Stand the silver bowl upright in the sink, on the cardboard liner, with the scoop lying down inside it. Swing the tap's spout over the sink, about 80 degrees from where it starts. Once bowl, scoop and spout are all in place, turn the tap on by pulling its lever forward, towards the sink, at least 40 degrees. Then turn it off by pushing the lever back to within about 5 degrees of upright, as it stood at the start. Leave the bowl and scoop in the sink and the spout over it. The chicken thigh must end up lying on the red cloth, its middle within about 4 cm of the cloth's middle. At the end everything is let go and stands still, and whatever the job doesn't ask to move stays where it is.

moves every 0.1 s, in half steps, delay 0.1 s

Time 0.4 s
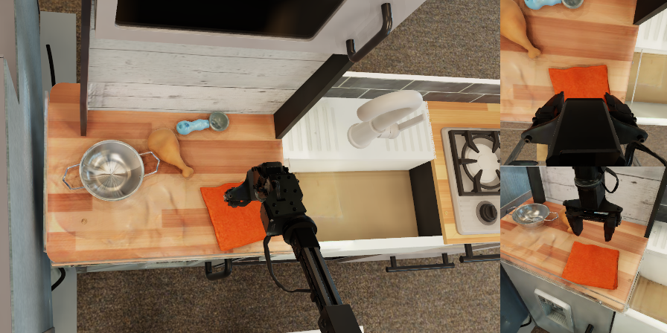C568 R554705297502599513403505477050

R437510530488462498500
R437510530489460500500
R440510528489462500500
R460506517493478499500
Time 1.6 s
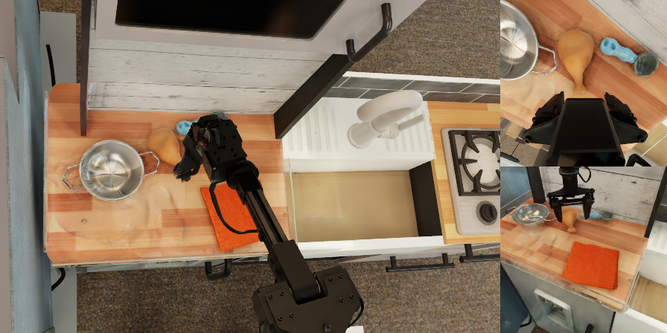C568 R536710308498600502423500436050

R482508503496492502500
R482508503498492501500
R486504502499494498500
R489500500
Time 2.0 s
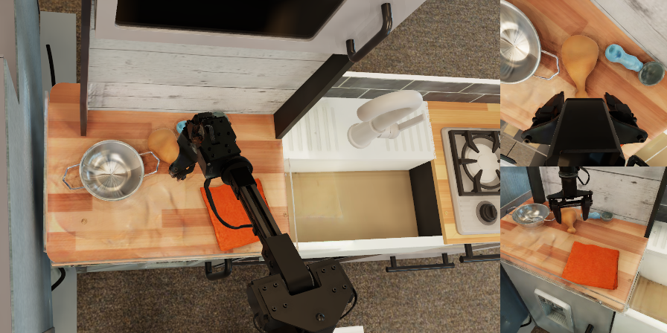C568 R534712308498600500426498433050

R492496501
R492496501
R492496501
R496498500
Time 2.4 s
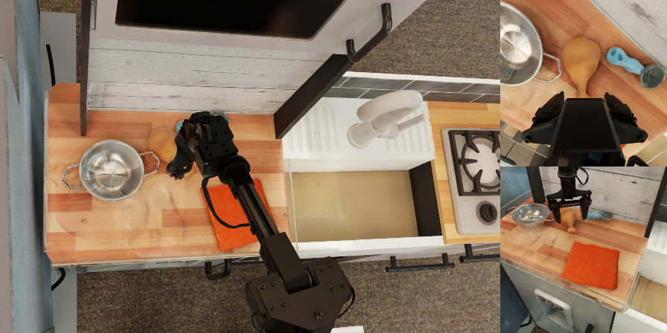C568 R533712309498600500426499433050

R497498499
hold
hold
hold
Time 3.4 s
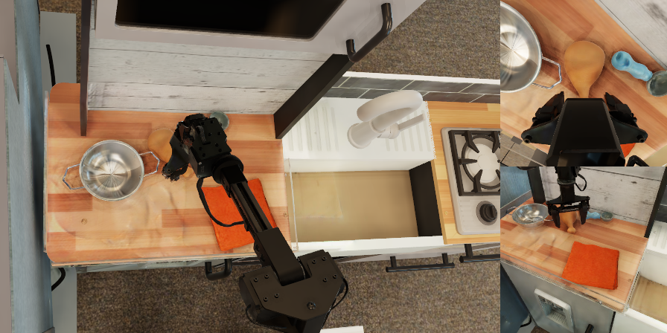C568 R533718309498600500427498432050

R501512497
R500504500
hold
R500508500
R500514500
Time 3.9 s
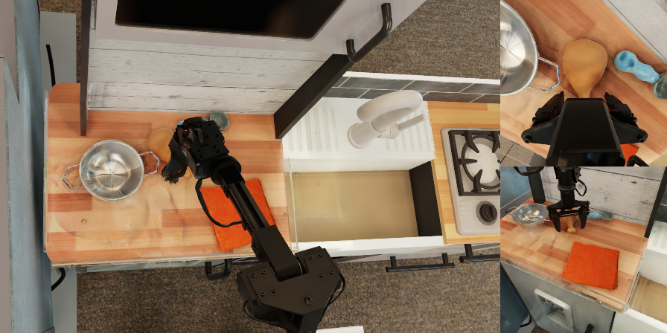C568 R533719309498600500427498432050

R501512497499500503460
R502508499498500501460
R503504501500500500464
R502502499500500500481
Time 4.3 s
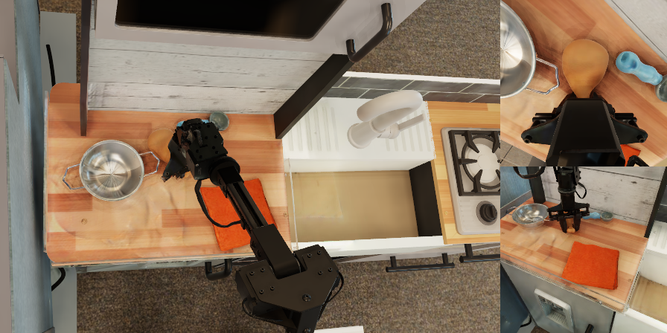C568 R533721309498600499427498432020

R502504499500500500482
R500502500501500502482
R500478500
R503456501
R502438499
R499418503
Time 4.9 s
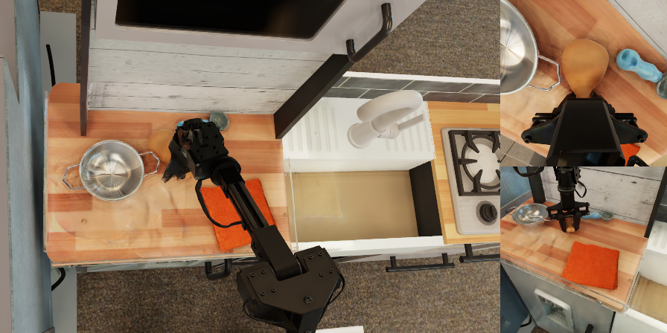C568 R533717307499600497427497432010

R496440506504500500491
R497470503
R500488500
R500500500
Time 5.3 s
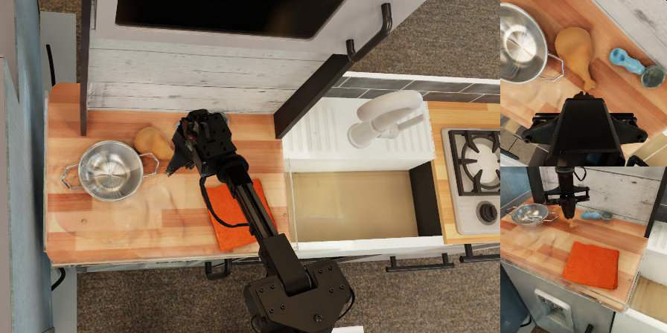C568 R533710308498600499427498432000

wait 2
R501494502
R500494504502510499514
R502494504504522498507
R501494508506530498506
R500494511505532496500
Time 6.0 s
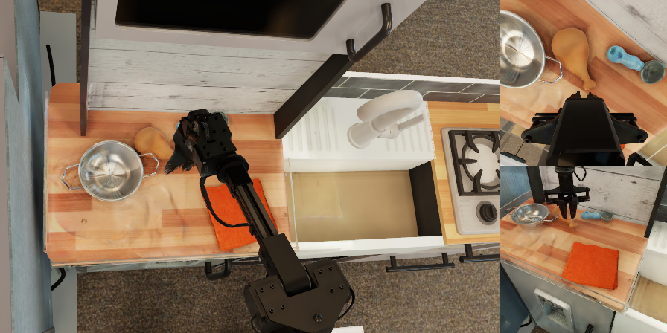C568 R533710308498600499418498443007

R500494515505534496507
R499494518507534497506
R500498515507534497508
R499502513505534496506
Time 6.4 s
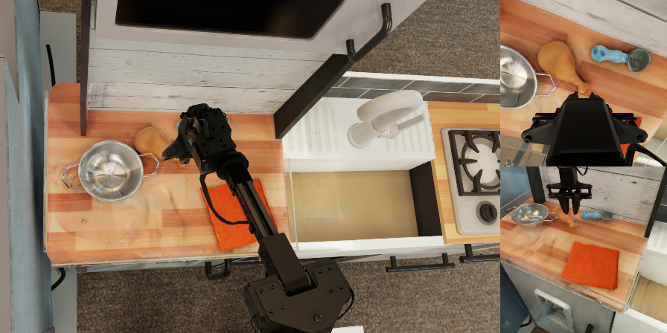C568 R533709312501600504406502466017

R501502517506534498508
R501502517506534498506
R501500517507534497508
R501502517507534497506
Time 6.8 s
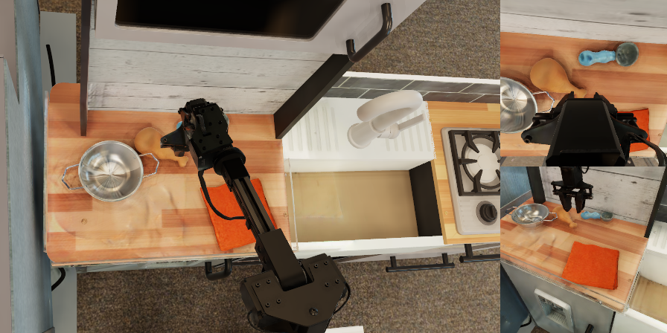C568 R533709316504600507400505492027

R499502518508532499508
R499502518508532499506
R498502516508534499508
R498502516508534499505
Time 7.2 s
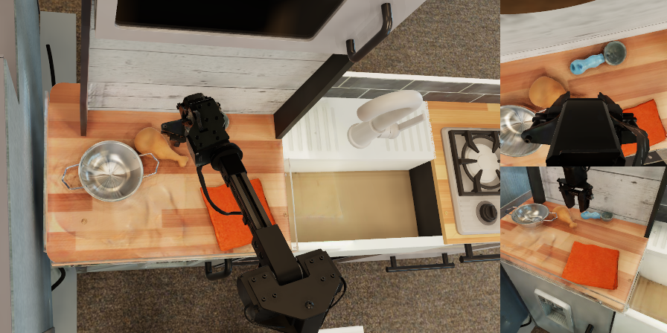C568 R533709319508599511402506519037

R498502516508534499507
R498504516508534499505
R500504515509534501506
R499506513509532501500
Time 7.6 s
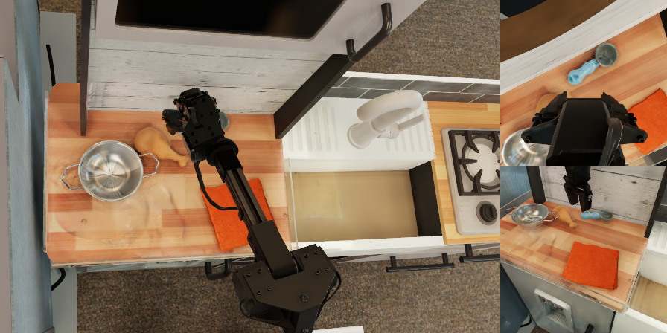C568 R534710322511598514410504544045

R500508511509532501505
R498508512512534502500
R498508510509528501500
R498510505507520501500
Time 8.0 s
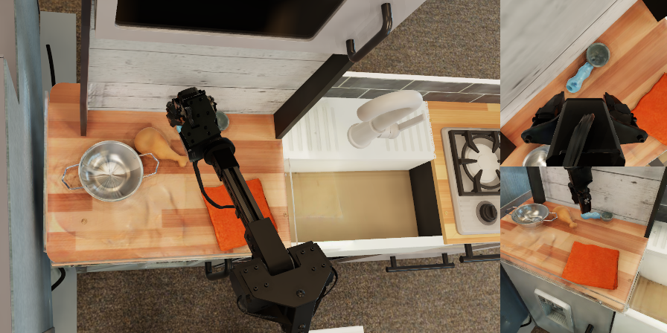C568 R534711324514598516423501564049

R495506504506510499500
R497504503
hold
hold
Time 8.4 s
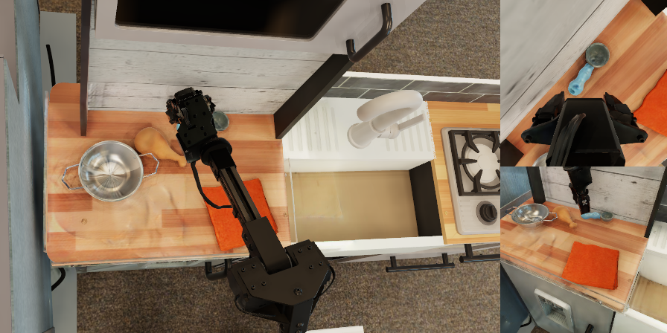C568 R534712325515597517426499568049

hold
hold
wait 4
R504518500
R509534501501502502500
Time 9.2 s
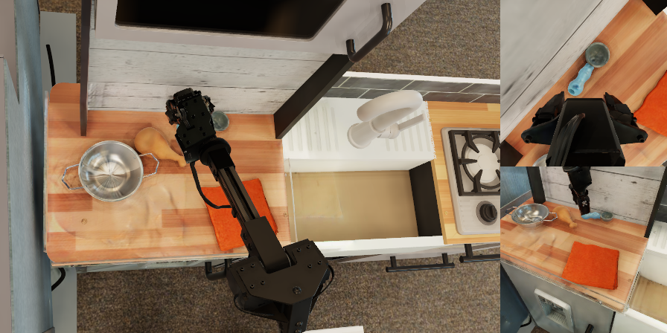C568 R534712325515597519426498567049

R512540502
R514540498
R514530498496500500500
R515522494494502501500
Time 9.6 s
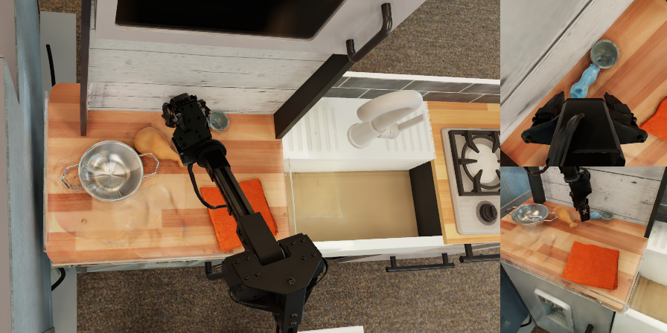C568 R533719326514597519426498567049

R519512489492502506492
R523504483489500509492
R527502482489500509490
R523498483491502508494
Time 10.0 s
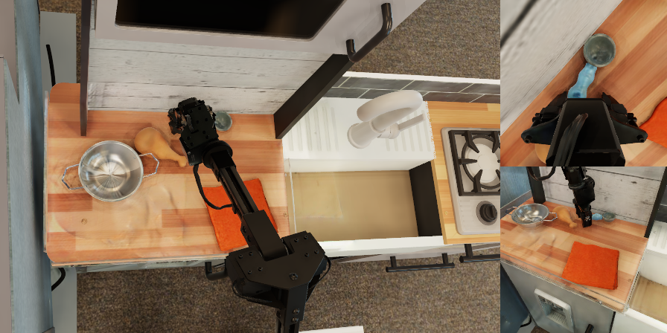C568 R537721324511598514426499567040

R522496495493502505500
R520498507
R516496511
R513496510
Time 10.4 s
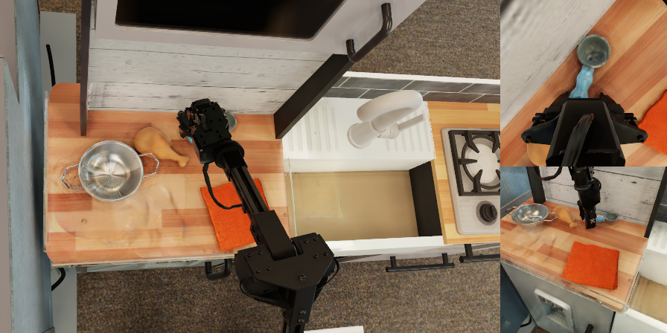C568 R539721324509599513426498567037

R512500508
R514500507
R513500505
R509502501
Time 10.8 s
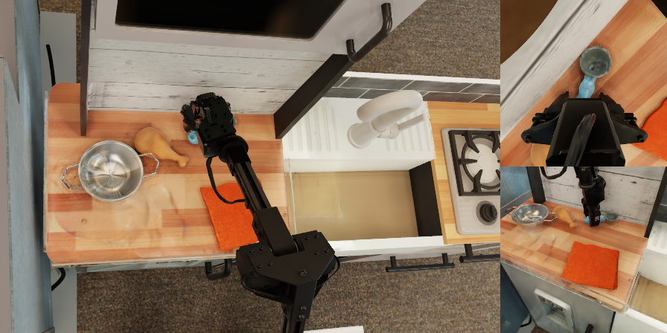C568 R541720326509599513426497568037

R507500497
R505500496
R503498497
hold
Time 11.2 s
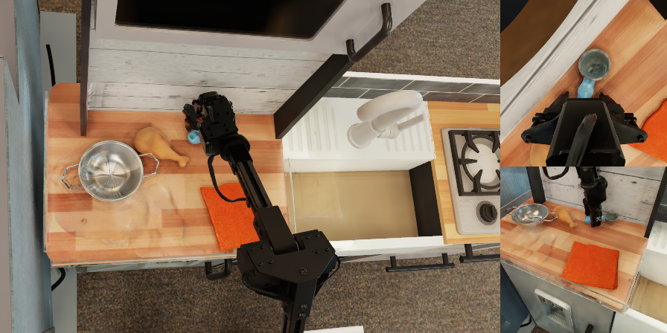C568 R541721326509599512426498568037

hold
hold
hold
hold
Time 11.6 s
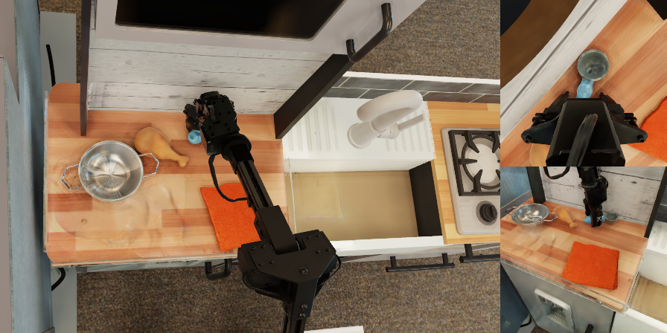C568 R542720326508599512426498568037

R509500505
R516500511
R520502500500502500490
R520504487500502500490
R510500489500500500468
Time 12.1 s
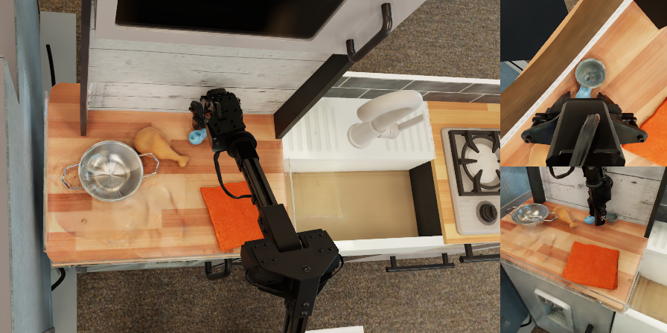C568 R545721326509599510427500568028

R504496498503500501472
R503498501503500501481
R501498502503500501482
R500498500502500499482
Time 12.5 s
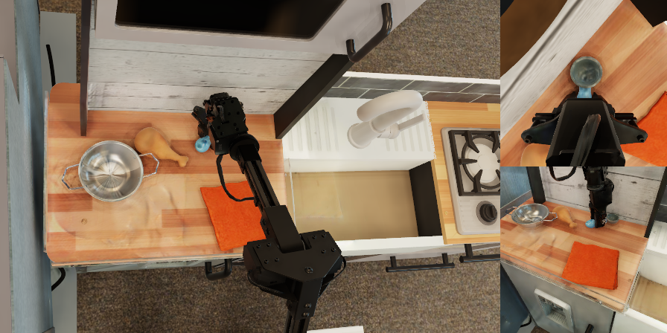C568 R545721326509599510427500568020

R498474496
R497452493
R494432492
R494422487
R494450492
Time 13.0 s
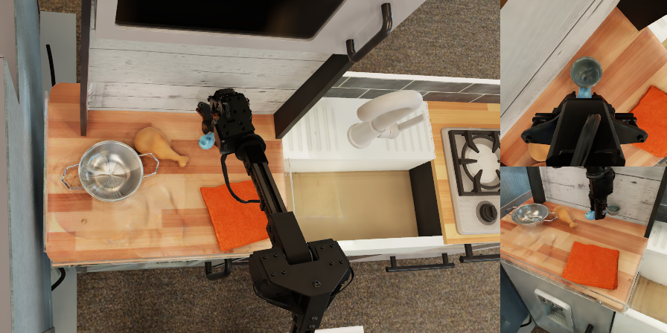C568 R546710324509599511427499569020

R494480496
R494498496
R496498495
R496500495
R498500494
R497498497
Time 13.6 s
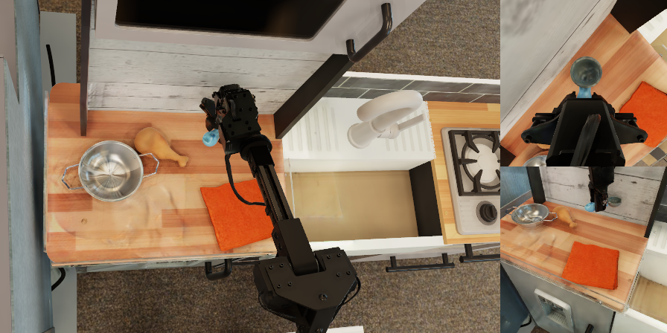C568 R546708324509599512427499569020

hold
hold
hold
R470498487496500506490
R445498474494502511490
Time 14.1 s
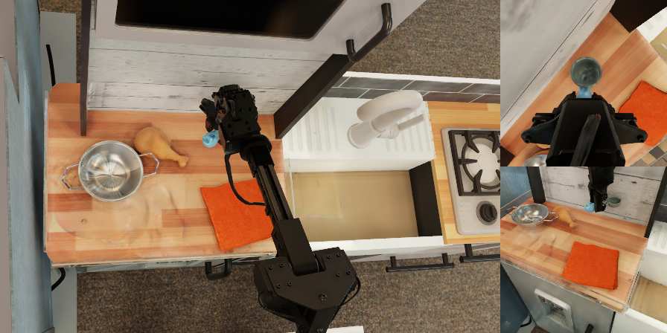C568 R544708323507599510428499569019

R455498480496500506490
R452494479497500508490
R441496473493504514490
R435494469492504517490
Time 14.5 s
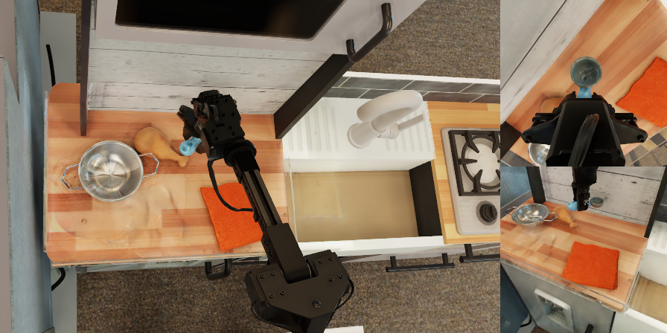C568 R534707318499600505428496569019

R430494469494502516490
R430496465491502515490
R431496467491500515490
R432498468490500513490
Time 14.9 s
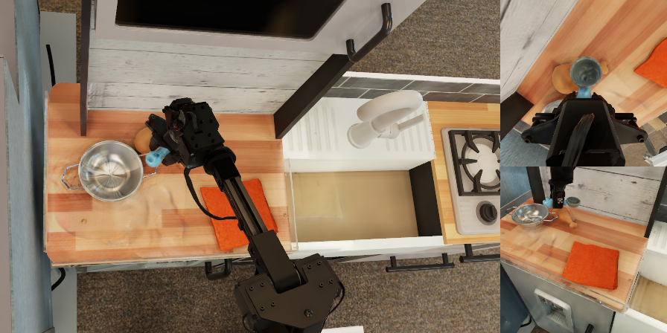C568 R519707312487599499429491570019

R430502469490500511490
R433502472491500508490
R459502485495500504490
R466516491496498500490
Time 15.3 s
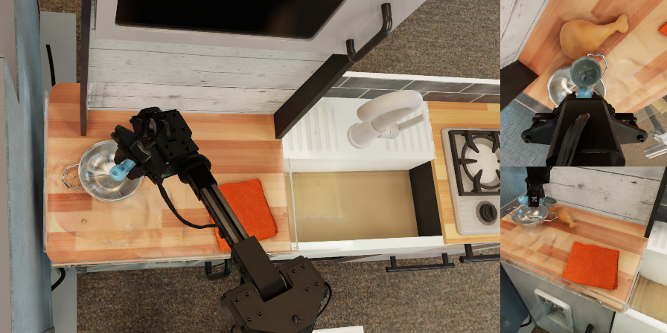C568 R508706305481598493428491569019

R467526490492500497490
R469528489492500497490
R469524489492498497490
R477518492
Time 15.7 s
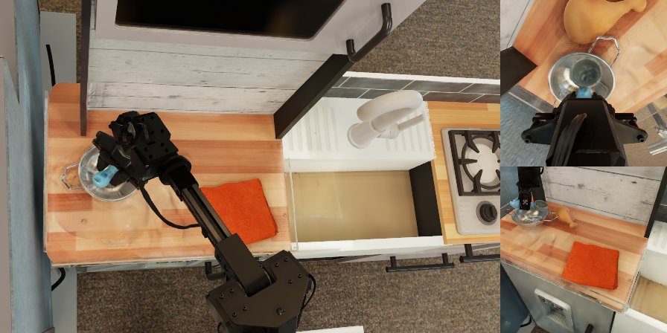C568 R502709303483598488427495568019

R488520497
R494520501
R495522504
R497524503
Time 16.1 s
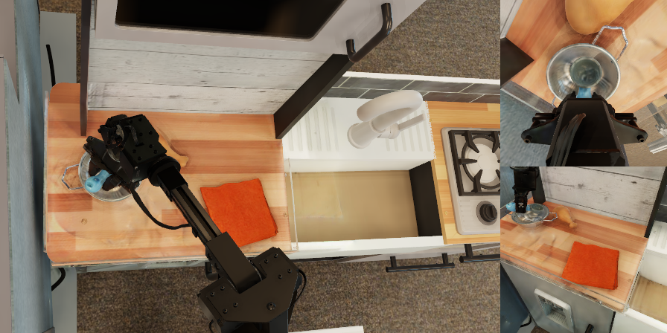C568 R501712302484598486427498568019

R495522504
R495522504
R497516503500502500514
R497510503500502500511
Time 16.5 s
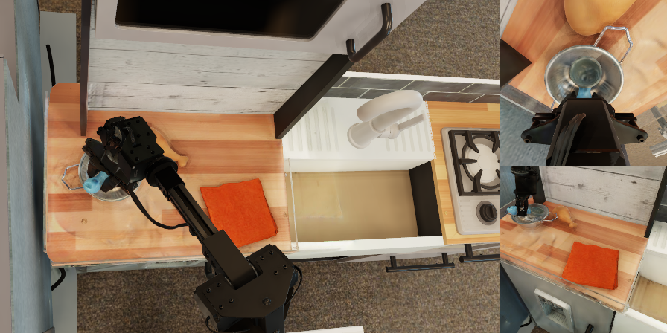C568 R501714302484598486427498568021

R498508505502504499508
R498508505
R498508505
R500508504
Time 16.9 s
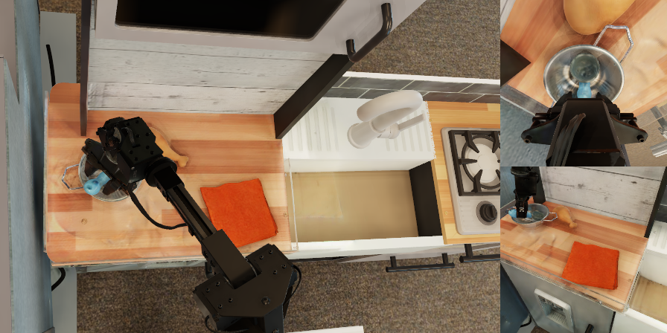C568 R501714302484598486427498568029

R500508504
R500504504
hold
hold
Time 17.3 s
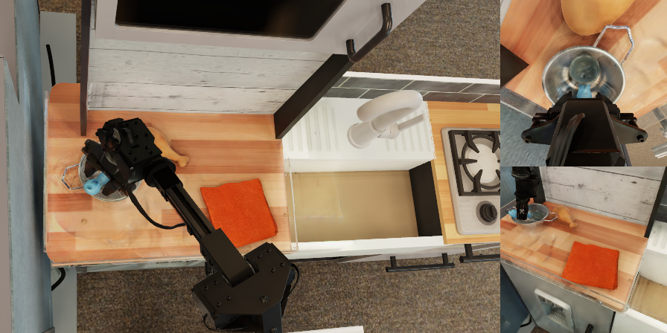C568 R500715302484598486428498569029

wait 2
R512478503503498503500
R525456507509496505500
R535456500520494511500
R545462494529490516500
R551472487528492514500
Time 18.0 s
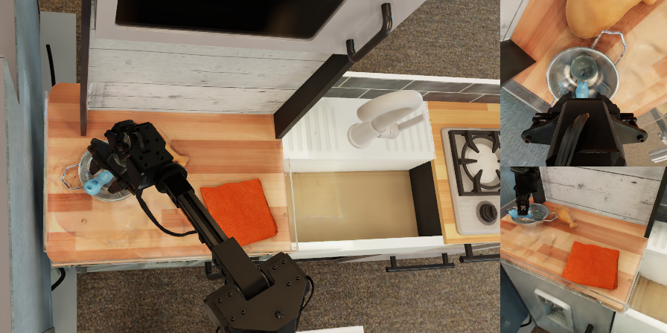C568 R505710302479598497425485564029

R546478486528494514500
R530484489517494508500
R527488491514496507500
R525492493517494508500
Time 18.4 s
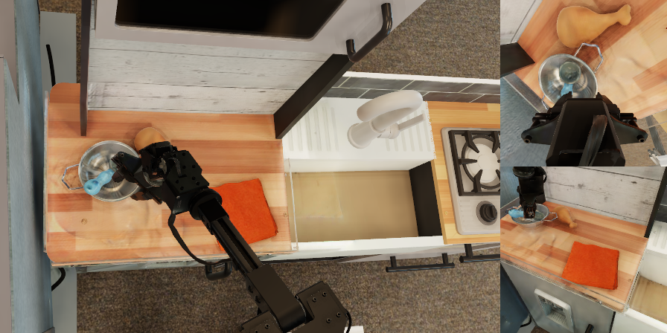C568 R511708300471595511424471557029

R527492491516496506500
R523492492513498505500
R515492495508498503500
R510498498506498504500
